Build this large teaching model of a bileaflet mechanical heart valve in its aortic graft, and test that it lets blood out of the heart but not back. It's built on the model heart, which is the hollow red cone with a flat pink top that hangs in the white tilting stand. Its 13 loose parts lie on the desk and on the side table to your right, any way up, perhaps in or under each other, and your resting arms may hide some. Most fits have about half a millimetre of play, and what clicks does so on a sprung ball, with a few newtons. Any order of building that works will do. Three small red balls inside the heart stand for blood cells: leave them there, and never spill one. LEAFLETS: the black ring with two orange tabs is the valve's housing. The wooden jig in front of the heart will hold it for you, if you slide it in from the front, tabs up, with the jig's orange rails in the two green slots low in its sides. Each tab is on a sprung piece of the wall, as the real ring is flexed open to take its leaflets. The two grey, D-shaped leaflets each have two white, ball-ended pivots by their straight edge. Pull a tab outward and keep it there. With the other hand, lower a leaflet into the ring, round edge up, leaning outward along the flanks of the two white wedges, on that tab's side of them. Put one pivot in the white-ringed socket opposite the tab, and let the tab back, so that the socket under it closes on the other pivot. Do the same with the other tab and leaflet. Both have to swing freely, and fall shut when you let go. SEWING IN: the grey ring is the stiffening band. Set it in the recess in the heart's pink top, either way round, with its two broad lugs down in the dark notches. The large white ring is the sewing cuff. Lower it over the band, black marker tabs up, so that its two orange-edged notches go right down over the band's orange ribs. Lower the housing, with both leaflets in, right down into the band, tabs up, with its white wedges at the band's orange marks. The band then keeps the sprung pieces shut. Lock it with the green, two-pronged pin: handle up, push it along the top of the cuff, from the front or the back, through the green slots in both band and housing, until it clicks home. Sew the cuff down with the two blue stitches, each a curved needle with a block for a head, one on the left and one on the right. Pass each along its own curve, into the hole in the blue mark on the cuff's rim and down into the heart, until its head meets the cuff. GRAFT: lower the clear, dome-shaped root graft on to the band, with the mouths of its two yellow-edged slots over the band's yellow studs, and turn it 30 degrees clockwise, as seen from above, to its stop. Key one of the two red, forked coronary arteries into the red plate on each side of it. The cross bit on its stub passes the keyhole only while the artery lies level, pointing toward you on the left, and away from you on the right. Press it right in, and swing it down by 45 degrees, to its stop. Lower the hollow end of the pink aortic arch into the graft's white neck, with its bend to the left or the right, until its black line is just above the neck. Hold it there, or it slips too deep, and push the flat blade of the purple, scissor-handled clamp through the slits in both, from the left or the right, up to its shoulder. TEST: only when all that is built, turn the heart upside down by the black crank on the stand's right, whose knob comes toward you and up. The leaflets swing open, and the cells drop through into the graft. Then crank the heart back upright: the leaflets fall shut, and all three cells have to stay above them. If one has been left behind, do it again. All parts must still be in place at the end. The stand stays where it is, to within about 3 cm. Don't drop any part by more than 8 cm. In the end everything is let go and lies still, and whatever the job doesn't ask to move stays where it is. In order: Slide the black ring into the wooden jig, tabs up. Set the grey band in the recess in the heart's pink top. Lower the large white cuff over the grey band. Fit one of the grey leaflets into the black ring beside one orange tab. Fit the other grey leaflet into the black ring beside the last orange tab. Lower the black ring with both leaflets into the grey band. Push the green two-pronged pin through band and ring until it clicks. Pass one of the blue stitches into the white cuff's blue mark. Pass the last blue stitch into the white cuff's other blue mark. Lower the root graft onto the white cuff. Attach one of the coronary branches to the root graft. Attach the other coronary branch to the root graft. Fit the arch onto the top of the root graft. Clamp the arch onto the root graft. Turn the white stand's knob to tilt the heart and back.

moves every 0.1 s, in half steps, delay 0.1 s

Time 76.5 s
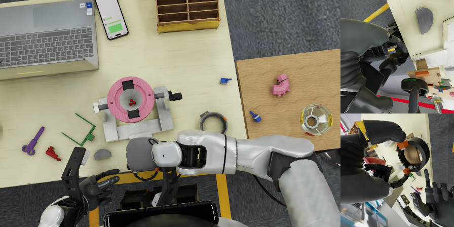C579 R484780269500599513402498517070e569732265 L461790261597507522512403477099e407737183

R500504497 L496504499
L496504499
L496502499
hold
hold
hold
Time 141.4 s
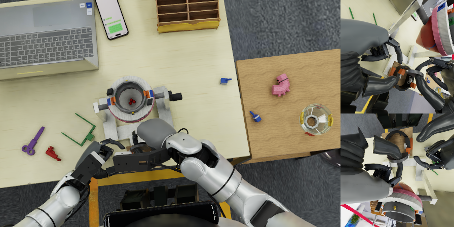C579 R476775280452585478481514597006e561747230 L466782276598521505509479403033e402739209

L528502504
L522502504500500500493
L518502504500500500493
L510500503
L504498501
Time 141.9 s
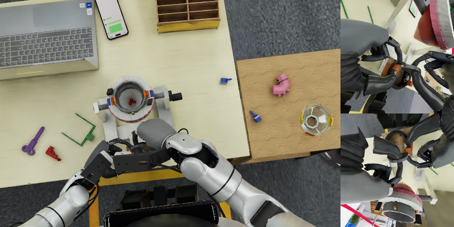C579 R476775280452585478481514597006e561747230 L472783276598521505509479403030e406740211

hold
hold
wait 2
L502500501500500500472
L500500500500500500472
L500502500500500500491
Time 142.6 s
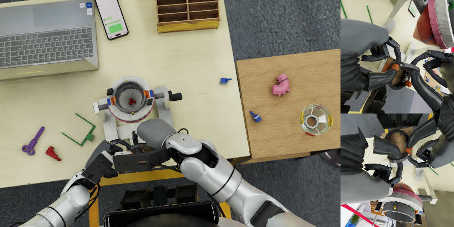C579 R476775280452585478481514597006e561747230 L472782276598521505509480403011e407740211

L499502502500500500492
L499502502500500500492
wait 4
L496502499
L493502499
L488502499
L488502499
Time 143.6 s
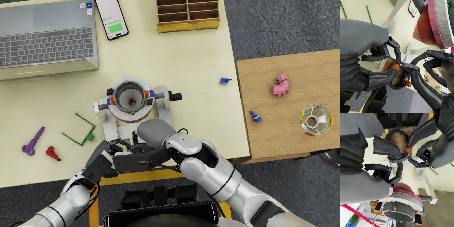C579 R476775280452585478481514597006e561747230 L472782276598521505509480402011e406740211

L488502499
L488502499
L488502499
L491502498
L493502499
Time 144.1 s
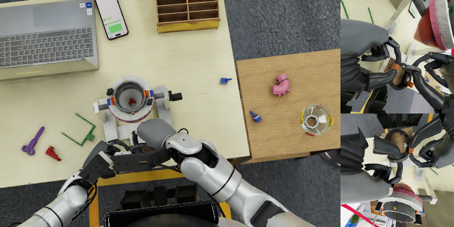C579 R476775280452585478481514597006e561747230 L470782276598521504509480402011e405739211

L491502498
L493502499e501502488
L496502499e504502488
L500500500500500500492
hold
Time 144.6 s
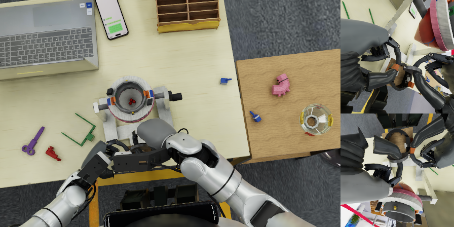C579 R476775280452585478481514597006e561747229 L470782276598521504509480402011e405739210

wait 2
R498504499501504498496
R497506500500510497496
R497508498498508499496
R500510497e483500479
R501512498497500498496e484500482
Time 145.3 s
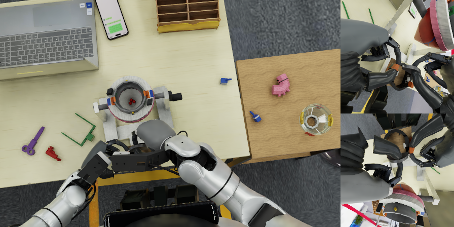C579 R476776280452586481485513598006e559747228 L470782276598521504508480402011e405739210

R498506496
hold
hold
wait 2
R503506500
R503510500497502500496
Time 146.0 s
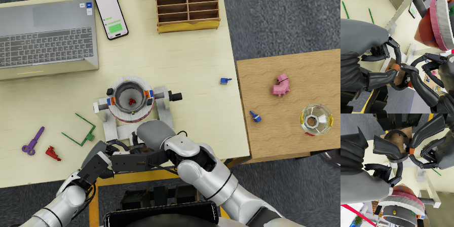C579 R476777279453586480485515598006e557747226 L470782276598521504508480402011e405739210

R503508500
R501508498496502499496
R500508497e487500490
R500508497e487500490
R498508496496500499496
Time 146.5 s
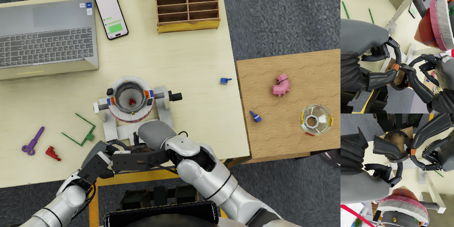C579 R476780279453585478487518598006e556747225 L470782276598521504508480402011e405739210

R500510497
R500508500
R500508500
R501508498
R501508498
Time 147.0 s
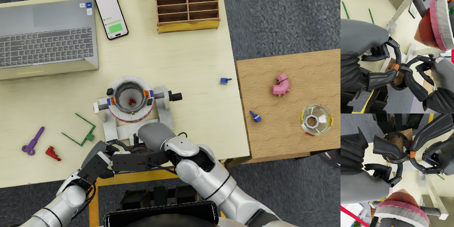C579 R476782279453585477487519597006e556747224 L470782276598521504508480402011e405739210

R500508497
R501508496
R501504496
hold
hold
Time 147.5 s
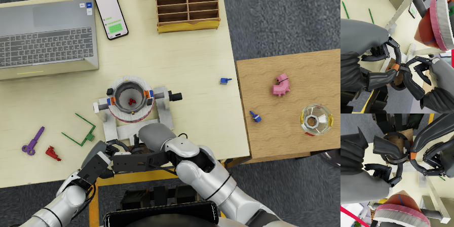C579 R477783278453585477487519597006e556747224 L470782276598521504508480402011e405739210

hold
R501502498499500502496
R501504498
R501506498498500503496
R503506500
R503506500499502504496
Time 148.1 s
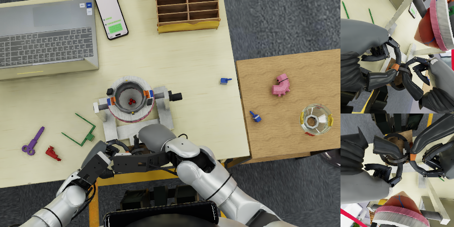C579 R476783278452584476486520597006e556747224 L470782276598521504508480402011e405739210

R503504500
R504504498
hold
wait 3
R504500501498502499496
R504500501
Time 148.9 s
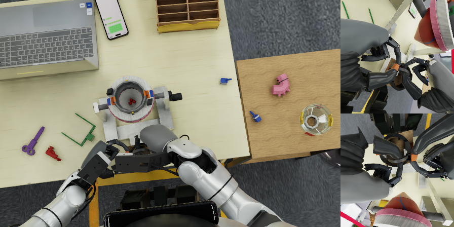C579 R477784278450583476487520597006e557747223 L470782276598521504508480402011e405739210

R504500501
R504500501
R507500501
R504500501
R500500500
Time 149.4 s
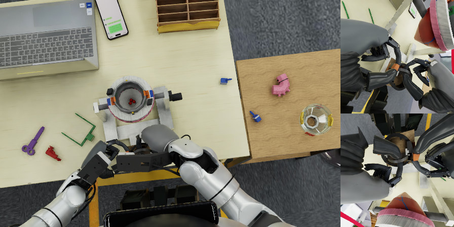C579 R478784278450583476487520597006e557747223 L470782276598521504508480402011e405739210

R500500500
hold
hold
R500502500501498498496
R500502500501498496496
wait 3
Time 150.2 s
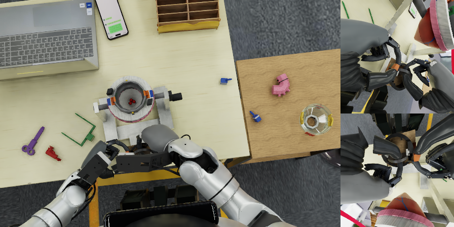C579 R478784278452584476487520597006e557747223 L470782276598521504508480402011e406739210

hold
L503500500
L507500501
L509500502
L510500503
L510500503
L510500503
L506500502
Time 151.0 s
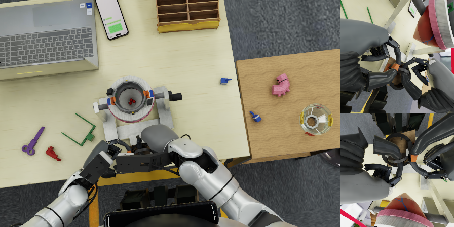C579 R478784278452584476487520597006e557747223 L471782276598521504508480402011e406740210

L504500501
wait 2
L502500501500498500514
L500500500500498500512
L497500500500500500518
L495498496498500499512
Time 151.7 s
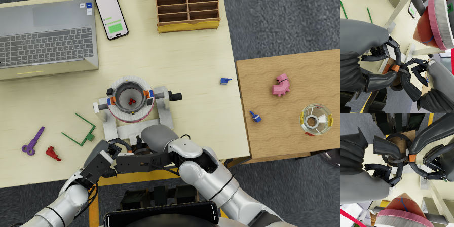C579 R478784278452584476487520597006e557747223 L471782277598521505509480402020e406740210

L484496498500500500507
L475494496
L474494495
L477496494
L488498496
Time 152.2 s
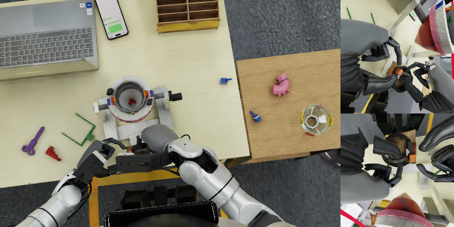C579 R478784278452584476487520597006e557747223 L466781276598521505509481402027e403739209

L498498496
L502498497
L502500497
L502500497
L502498497
L502500497
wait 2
R500500500500500500514
R500498500500500500510
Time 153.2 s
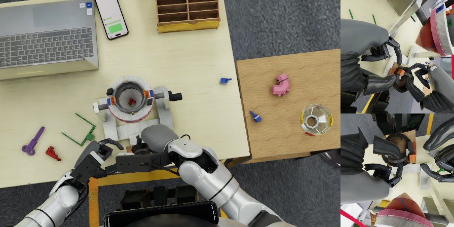C579 R478784278452584476487520597006e557747223 L465781276598521505509480402027e402739208

R500498500500500500508
hold
R499494502
R499492502
R499488504
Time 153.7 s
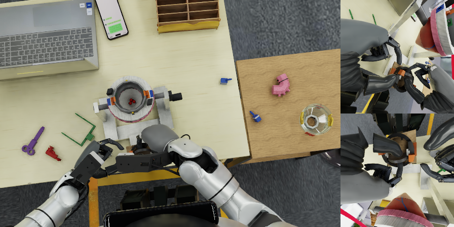C579 R478784278453585476487520597012e557747223 L465781276598521505509480402027e402739208

R499486504
R498478503502500501505
R498472503502500501505
R505464504
R513460505
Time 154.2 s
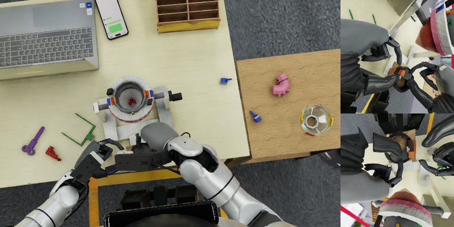C579 R478779279453585476487520597015e557747223 L465781276598521505509480402027e402739208

R513464505
R512472504e488498486
R507484501e485498486
R501494498
hold
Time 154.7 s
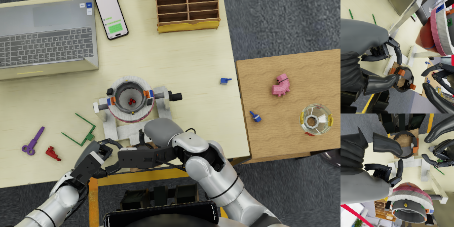C579 R481772280452585477487519597015e556747222 L465781276598521505509480402027e402739208

hold
hold
R501500498495502506500 L500500500499502504500
R500498500492504514500 L500502497498504509500
R506496502486510527505 L495504496498508519507
R510496503480514538505 L492506497497508526507
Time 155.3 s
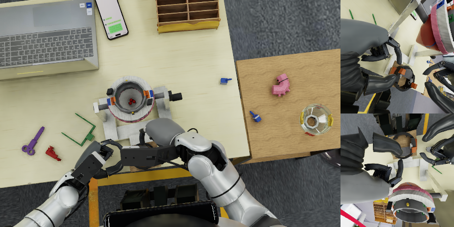C579 R481771280445579474487522597016e556747220 L466782275597526502507479402028e400738208

R528496507477522543506 L483510499500508533509
R539490512477526546505 L478516498501510541507
R553486516477530543506 L469522504503506545509
R561484520478534541505 L461524508504504544507
R564478522478538541506e519496459 L454528510505502545509
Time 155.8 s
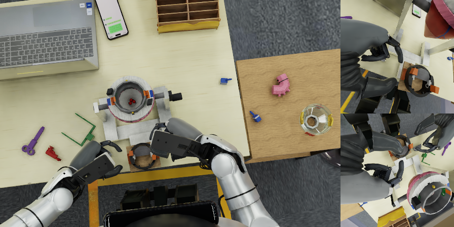C579 R490767284414545478496537593023e558747211 L462787274583556494507480402040e393735210

R567476522478538538505e518494461 L450528515507500546508
R574480520478538534500 L452528516506498541506
R574480520477542536500 L454526517507498536500
R563484514477538530500 L456524517508498532500
R553488511477534526500e503490467 L459522516508496529500
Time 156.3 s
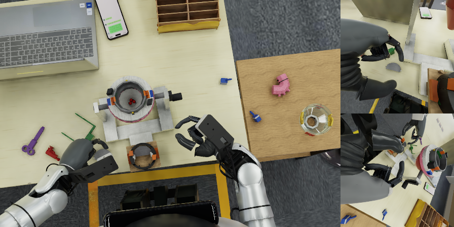C579 R508761289401510507511557582026e558745201 L451795276557582498512489401047e388733212

R539490508481528521500e515494474 L466518514507496523500
R528496499485520513500 L470514512505498519500
R516496500489514511500 L477510510503498515500
R510498500491510508500 L483508509503498510500
R506498499495504503500e520502498 L491504505
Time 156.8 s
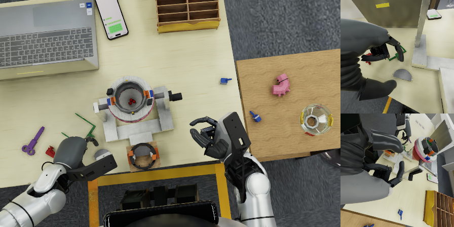C579 R516759291404498526517570569026e558743195 L444800278542591502516495401047e387732213

Re526502500 L495500503
L498496503
L498496503
L500498503
L498498503
hold
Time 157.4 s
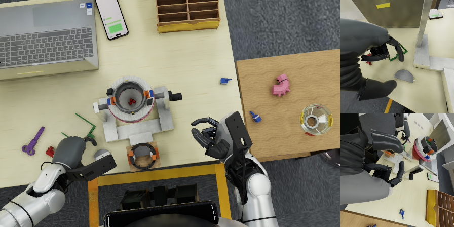C579 R517759291404497528518571568026e560743195 L443800278541591502516495401047e388732214

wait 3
L507510501502500501496
L512520501503500502500
L518524499504500501500
L517524501
L517522498502500501500
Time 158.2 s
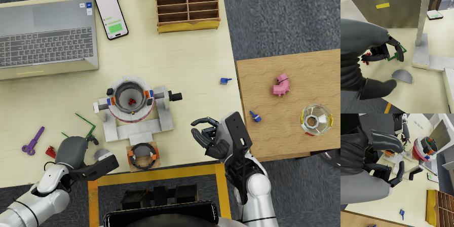C579 R517759291404497528518571568026e560743195 L445803279539592506517499401046e391734214

L514518498
L511514499501500498493
L510512497501500498493e524510489
L507508498e517508488
L510508490
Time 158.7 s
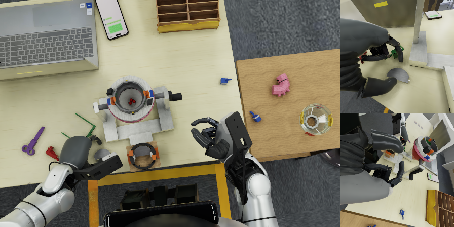C579 R517759291404497528518571568026e560743195 L446806280539592508517502401039e396736214

L505504494
L502504497
L502504497
L502502497
hold
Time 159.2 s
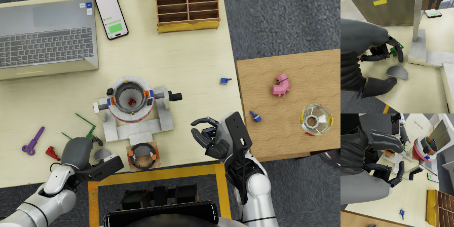C579 R517759291404497528518571568026e560743195 L447807280539592507517501401039e397736214

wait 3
L500502500
hold
L500502500
L500502500
L500504500
hold
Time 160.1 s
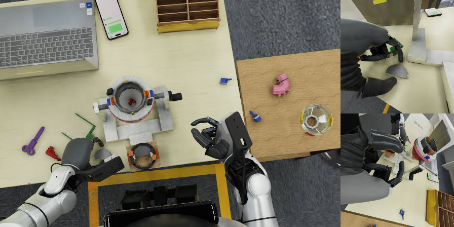C579 R517759291404497528518571568027e560743195 L447808279539592507517500401039e397737213

L500502500
L500502500e509504489
L500504500e511506489
L503508492
L498504499
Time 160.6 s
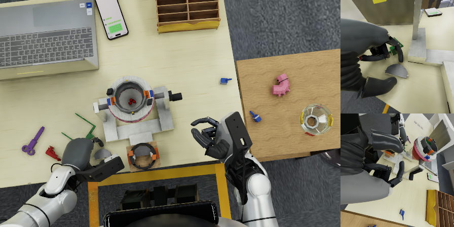C579 R517759291404497528518571568027e560743195 L447808279539592507517500401039e398737213

L500500500
hold
hold
hold
hold
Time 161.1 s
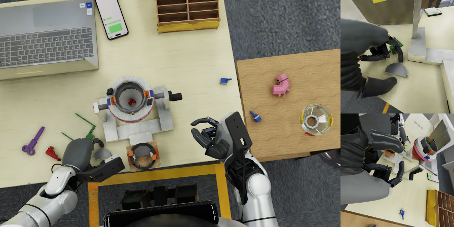C579 R517759291404497528518571568027e560743195 L448808279539592507517500401039e399737212

hold
hold
L500502500500500500479
L500502500500500500479
L499500502500500500495
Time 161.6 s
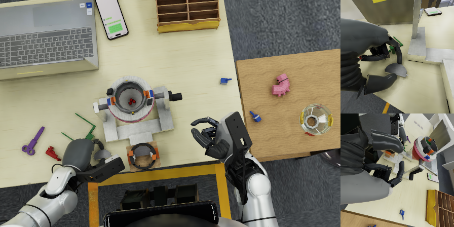C579 R517759291404497528517571568027e560743195 L448809279539592507517500401025e399737212

hold
hold
hold
L499486502500500500479
L497472500
L497464500
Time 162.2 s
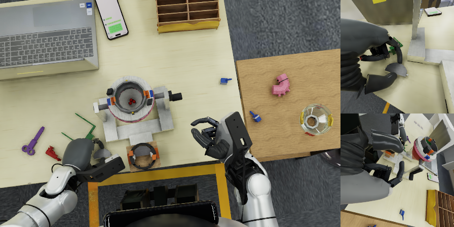C579 R517759291404497528517571568027e560743195 L448807279539592506517500401024e398737212

L497466498
L498468499
L498470499
L497482500
L497494500
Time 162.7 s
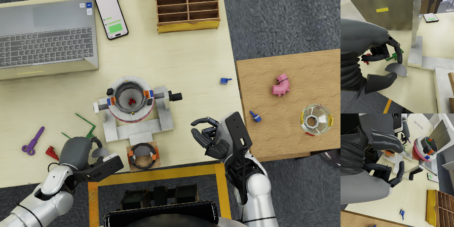C579 R517759291404497528517571568027e560743195 L448799279539592507517500401024e392735210

hold
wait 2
R500498500502502501500 L509482502504502498490
R497496500 L515464504505504497490
R496492499501500506500 L526436505508506496490
R494486498502500507500e522502502 L534414509512508497490
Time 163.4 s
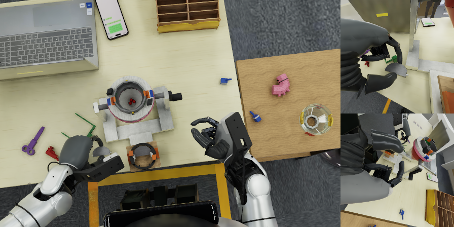C579 R516758291404496528517571568027e560743195 L450794279541591508515502401024e390734210

R490486497501500508500e524502501 L542396508518512496490
R487488495499500512500 L545388507520514498490
R485494496495500513500 L549384505521516499490e499500494
R485504496493502512500 L551384507524516499490e511506496
R487512500490502510500e508502506 L569398509524518499490
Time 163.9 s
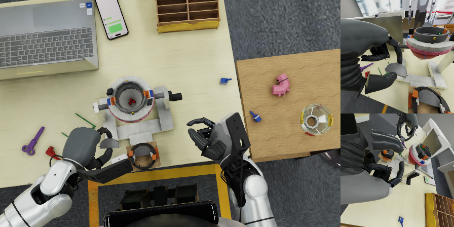C579 R514756290405487529511574567027e562743195 L460767282542589518504519402024e388733211

R490516503488502506500e515504510 L579406519528520504490
R492516507489500501500 L596434542531522509490e567520550
R494514511490500503500 L609464555531524512490e591522559
R496510512492500501500 L608498547523522510490
R496508512493502499500e513506515 L598510541520520510490
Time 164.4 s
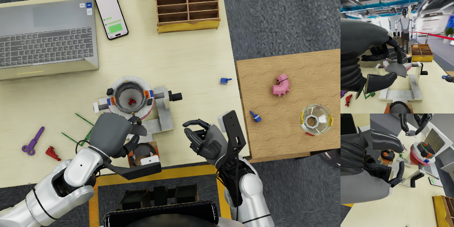C579 R511760291406487531508581559027e562744196 L482753289539587531482540410024e400736220

R499504512496502499500e518506516 L578514533515514510490
R497504508497498498500 L566510526514512508490
R498502506 L549508515509510507490
R498502506497500500500 L534504512506508505490e533500510
R499502504 L518500506504504501490e520502500
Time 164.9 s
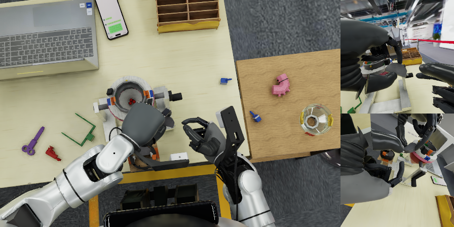C579 R511761293406489532509583555027e564745199 L497758295535586537468548418024e413736230

Re511502506 L508500499
Re511502506 L505498497
L504498498
L504498498
L504500498
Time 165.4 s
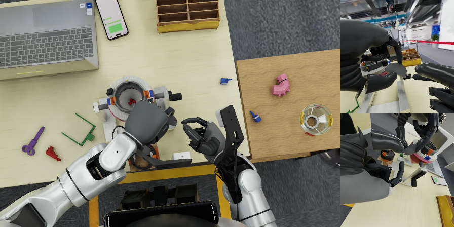C579 R511761293406489532508583554027e565745200 L499758296535586537467548419024e415736230

hold
hold
hold
hold
R485496503498502499500
R471492508497504498500
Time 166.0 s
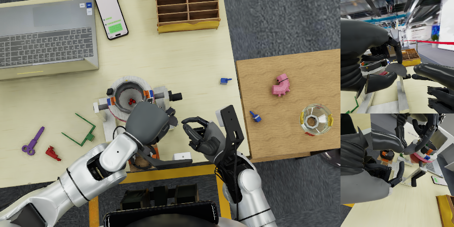C579 R510761294406490533510584554027e565745200 L499758295536586537467549419023e415736230

R465488508
R468488508500502500500e495504516
R474494507500502500495e505506519
R479496507500500500495
R489498504
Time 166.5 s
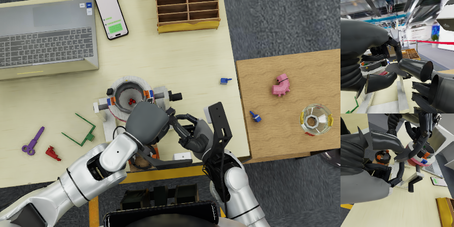C579 R503759295407491535511584553026e562746203 L499758295536586537467549419023e415736230

R497498500
hold
hold
R500500500500500500476
R500500500500500500476
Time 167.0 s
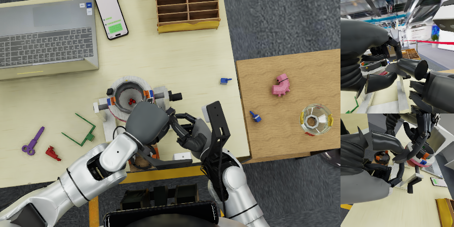C579 R502759296407491535511584553016e562746203 L499758295536586537467549419023e415736230

hold
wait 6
L500498500500500500518
L500498500500500500518
L500500500500500500515
hold
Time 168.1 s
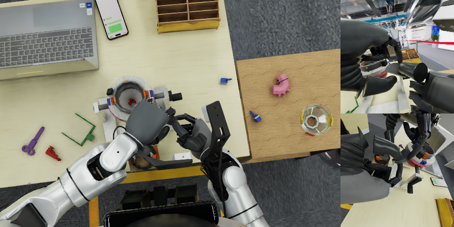C579 R502759296407491535511584553006e562746203 L499758295536586537467549419034e415736230

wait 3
L500498503
L500498503
L497490500
L495484496
L491480493
L488478493
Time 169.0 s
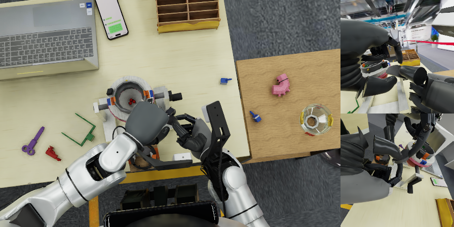C579 R502759296407491535511584553006e561746203 L499755295536586537467549419034e414736230

L486474489
L483468486
L484474488
L486482492e495506483
L491492495e501506486
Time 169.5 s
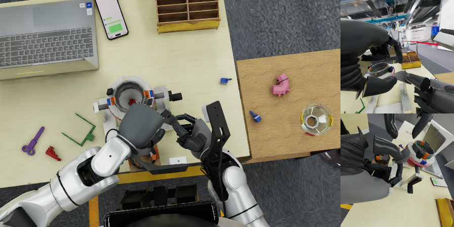C579 R502759296407491535511584553006e561746203 L495748292535586538467549419034e411736229

L501500493
L502502497
hold
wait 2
L492504494494500495500
L484506488487498487500
